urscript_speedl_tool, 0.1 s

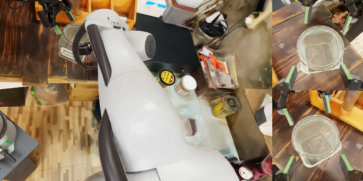R 18 636 526, -52 72 47, 67 0 74, 85. L -64 635 582, 61 75 -26, -38 0 -92, 85. Camera 875, 31 83 45, 94 -35 0

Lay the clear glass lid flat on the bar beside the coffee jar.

speedl(in_tool([0.010, 0.000, -0.011, 0.00, 0.00, 0.00]), a=5) # right
rq_move(32) # right
speedl(in_tool([0.006, 0.005, -0.007, 0.00, 0.00, 0.00]), a=5) # left
rq_move(32) # left
